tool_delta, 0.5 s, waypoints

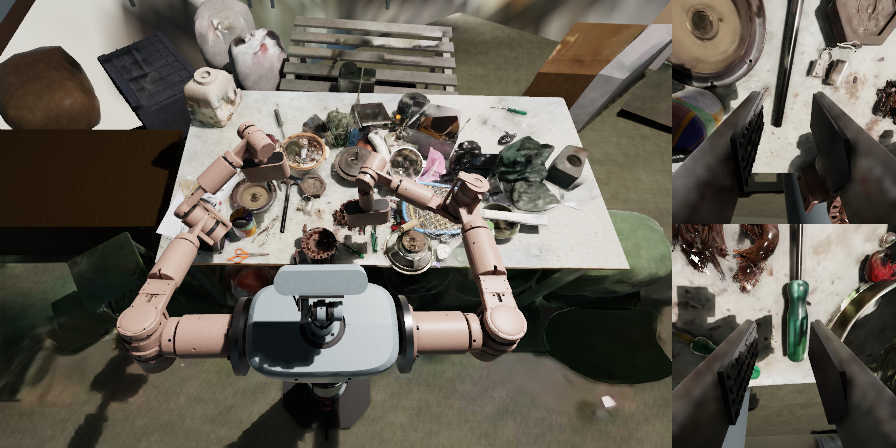R 149 1196 603, 15 99 1, 99 -15 5, 32. L -200 1093 720, 10 99 7, 99 -11 9, 30. Camera 1279, 2 89 47, 100 -2 0

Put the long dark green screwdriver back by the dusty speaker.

R500477515519501499499 L500500500500500500499
